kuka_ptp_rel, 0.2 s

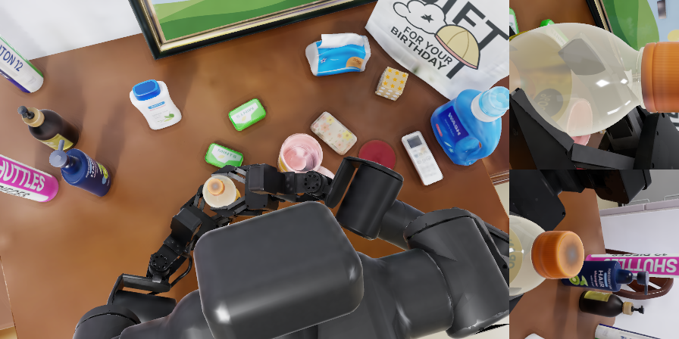R joints 12 -36 34 -148 -8 45 28, 235 50 192, 25 87 -43, 96 -28 0, 59. L joints 45 21 -12 -138 -7 14 -29, 237 38 128, 57 -74 -37, -79 -61 0, 55. Camera 85 14 1060, 20 -5 -98, -26 -97 0

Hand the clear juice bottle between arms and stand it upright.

R: PTP_REL {A1 0.00, A2 0.00, A3 0.00, A4 0.00, A5 0.00, A6 0.00, A7 -0.07}
R: GRIP(26.0)
L: PTP_REL {A1 -0.09, A2 0.00, A3 0.02, A4 0.01, A5 0.08, A6 0.07, A7 -0.13}
L: GRIP(15.1)
